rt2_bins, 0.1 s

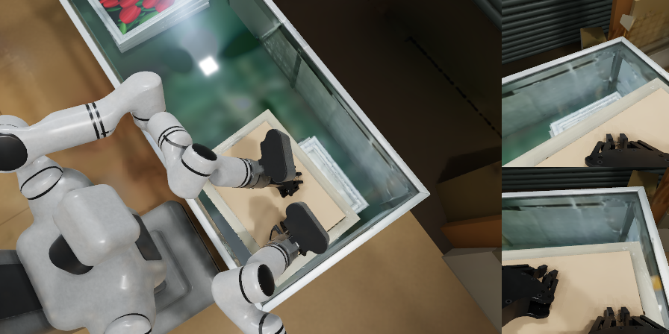R 384 -188 43, 49 5 -87, 4 -100 -3, 15. L 442 -83 45, 57 -25 -78, -42 -91 -2, 15. Camera 254 -167 919, 12 19 -97, 83 -55 0

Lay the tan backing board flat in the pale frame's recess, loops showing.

0 128 128 126 129 131 128 255 128 128 127 128 130 128 255
